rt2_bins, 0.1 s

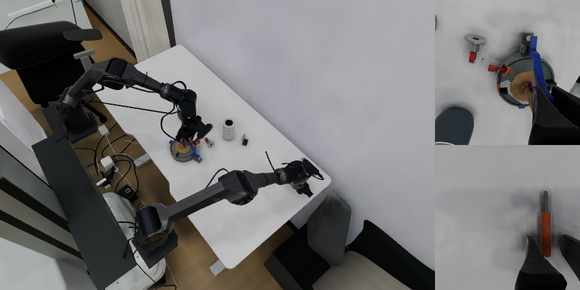R 581 -441 13, 34 -1 -94, -1 -100 0, 33. L 319 -23 131, -9 -1 -100, -95 -29 9, 13. Camera -2 -611 1095, 34 43 -84, 78 -62 0

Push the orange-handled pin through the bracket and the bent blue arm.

0 128 128 128 128 128 127 255 128 128 128 128 128 128 255
